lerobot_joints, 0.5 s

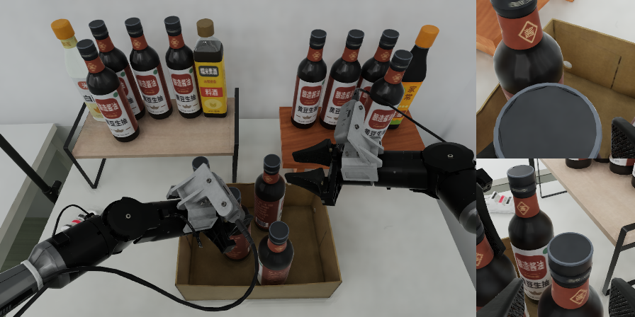R joints 1 84 -61 75 64 -98, 324 -87 260, 30 87 -39, 94 -35 -5, 50. L joints -37 75 -47 -58 23 72, 267 22 208, 43 -70 -57, -85 -52 0, 51. Camera -1 -3 708, 61 4 -79, 2 -100 -4
{"right_j1.pos": 0.6, "right_j2.pos": 84.2, "right_j3.pos": -61.2, "right_j4.pos": 74.6, "right_j5.pos": 63.8, "right_j6.pos": -98.0, "right_grip.pos": 53, "left_j1.pos": -36.9, "left_j2.pos": 74.9, "left_j3.pos": -46.6, "left_j4.pos": -58.4, "left_j5.pos": 23.1, "left_j6.pos": 71.7, "left_grip.pos": 55}

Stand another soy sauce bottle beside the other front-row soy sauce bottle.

{"right_j1.pos": 0.6, "right_j2.pos": 84.2, "right_j3.pos": -61.2, "right_j4.pos": 74.6, "right_j5.pos": 63.8, "right_j6.pos": -98.0, "right_grip.pos": 54, "left_j1.pos": -36.6, "left_j2.pos": 74.6, "left_j3.pos": -47.2, "left_j4.pos": -58.0, "left_j5.pos": 23.6, "left_j6.pos": 71.7, "left_grip.pos": 55}
